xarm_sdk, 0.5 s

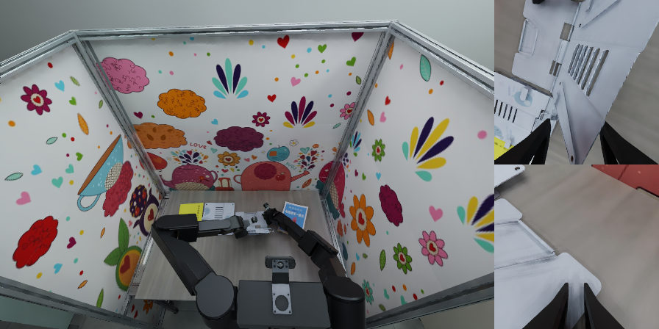R 578 22 15, 57 54 -63, 70 -72 1, 16. L 392 156 165, 27 -12 -96, -90 -39 -21, 49. Camera -127 73 1254, 68 4 -73, 3 -100 -3
right.set_servo_cartesian([577.8, 21.6, 14.9, 179.0, -51.3, 44.8])
right.set_gripper_position(134)
left.set_servo_cartesian([391.6, 155.8, 164.8, -167.8, -12.1, -69.2])
left.set_gripper_position(415)

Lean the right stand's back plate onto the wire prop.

right.set_servo_cartesian([576.5, 9.5, 35.7, 179.7, -50.1, 43.4])
right.set_gripper_position(136)
left.set_servo_cartesian([443.2, 161.7, 178.4, -170.2, -11.1, -66.6])
left.set_gripper_position(328)
